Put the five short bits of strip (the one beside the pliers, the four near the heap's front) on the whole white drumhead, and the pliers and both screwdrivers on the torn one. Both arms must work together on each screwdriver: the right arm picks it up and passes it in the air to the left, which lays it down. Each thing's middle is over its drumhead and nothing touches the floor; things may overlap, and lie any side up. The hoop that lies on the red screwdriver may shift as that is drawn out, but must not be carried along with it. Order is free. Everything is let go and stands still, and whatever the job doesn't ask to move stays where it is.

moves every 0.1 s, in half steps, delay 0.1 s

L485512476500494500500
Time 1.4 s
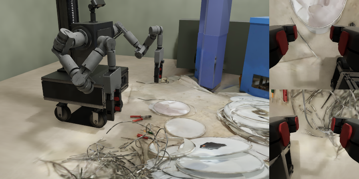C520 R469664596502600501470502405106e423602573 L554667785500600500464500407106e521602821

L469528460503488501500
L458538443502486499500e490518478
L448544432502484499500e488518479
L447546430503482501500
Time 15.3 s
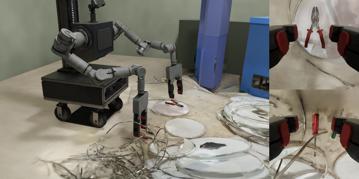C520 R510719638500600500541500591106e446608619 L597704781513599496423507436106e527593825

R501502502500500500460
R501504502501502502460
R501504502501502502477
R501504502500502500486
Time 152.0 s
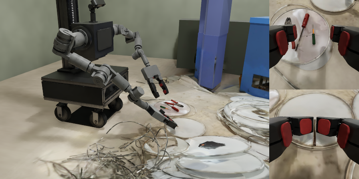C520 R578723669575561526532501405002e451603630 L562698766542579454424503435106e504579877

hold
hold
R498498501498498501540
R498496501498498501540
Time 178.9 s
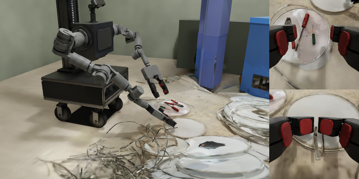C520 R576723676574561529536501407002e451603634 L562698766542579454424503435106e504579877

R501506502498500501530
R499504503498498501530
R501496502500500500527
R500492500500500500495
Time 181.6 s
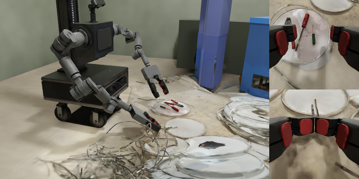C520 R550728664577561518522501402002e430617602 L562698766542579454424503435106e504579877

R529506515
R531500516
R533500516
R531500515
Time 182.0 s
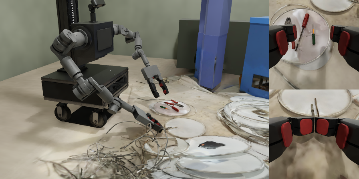C520 R557730666577561517521501402002e433617609 L562698766542579454424503435106e504579877

R531500515
R517500511
R504500505
hold
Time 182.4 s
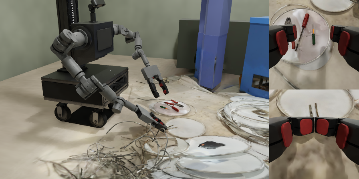C520 R560729668577561518522501402002e435617613 L562698766542579454424503435106e504579877

hold
hold
hold
R495498498
R488496496
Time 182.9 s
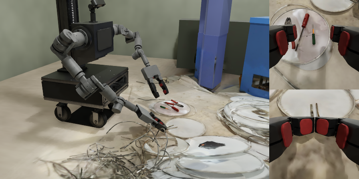C520 R560729668577561518522501402002e434617611 L562698766542579454424503435106e504579877

R473472495501496496500
R459450493501494491500
R457458498504488482540
R471480502505488483540
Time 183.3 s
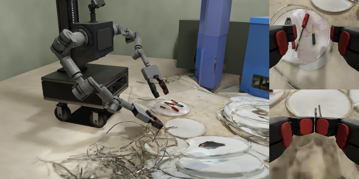C520 R553721669581554524527502404003e430617602 L562698766542579454424503435106e504579877

R457484516505480477540
R422490513510480469500
R395498516512482464505
R386510496511490471513
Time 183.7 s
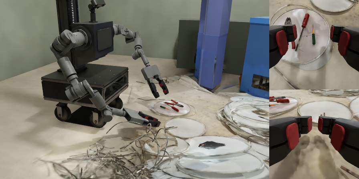C520 R538721669586535536538501408050e420622601 L562698766542579454424503435106e504579877

R388514477507498478500
R393514462506506487500
R398510452504512492500
R406502438501518497507
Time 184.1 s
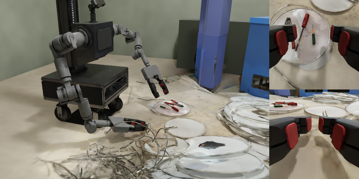C520 R512723662591523534535501406050e403630606 L562698766542579454424503435106e504579877

R409500431501522502505
R416498420503524503540
R418500419507526502540
R422500418511528502528
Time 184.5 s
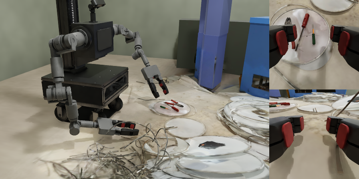C520 R496722646595524519519504402086e391631602 L562698766542579454424503435106e504579877

R424502417515528505529
R442500421513522508506
R455498429512516509500
R467496437509512507500
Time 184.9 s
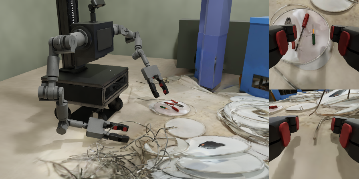C520 R483722629596528505501515401106e380629597 L562698766542579454424503435106e504579877

R473498442509510507500
R484500467506504504500
R495500491
hold
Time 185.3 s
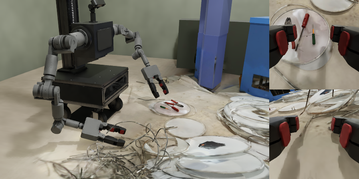C520 R480722622595530503497518402106e378626591 L562698766542579454424503435106e504579877

hold
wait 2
R502506499
R502512499
R501512502
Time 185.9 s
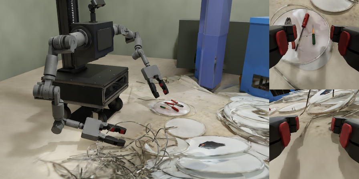C520 R481722622595530503497518402106e378627592 L562698766542579454424503435106e504579877

R501512502
R500508500
hold
hold
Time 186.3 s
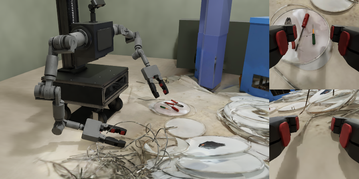C520 R481724622596530503497518402106e379628594 L562698766542579454424503435106e504579877

hold
R496500512503502501500
R489500523505502502500
R489500523
R487500524503498503500
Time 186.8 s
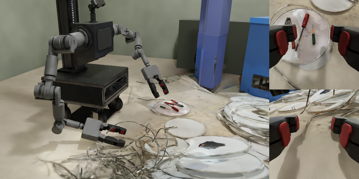C520 R480723624595530502496519402106e378628595 L562698766542579454424503435106e504579877

R488500526505498502500
R489500523
R488500521503500501500
R486500526505500502500
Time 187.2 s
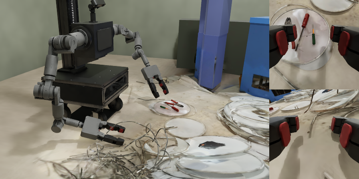C520 R477723629595531504497521402106e377628595 L562698766542579454424503435106e504579877

R487500524
R487500522505494502500
R483502523505490502500
R488502515503494501500
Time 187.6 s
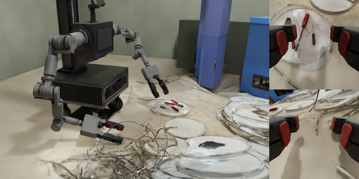C520 R475723635594532508500524403106e377627593 L562698766542579454424503435106e504579877

R487502500500482500500
R479504495498466501500
R476506492496462501500
R478504493497460499500
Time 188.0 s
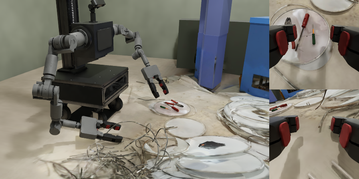C520 R470723636590532530524523406106e381623586 L562698766542579454424503435106e504579877

R480502499498466501500
R480502505498474501500
R485502512500488500500
R490502520
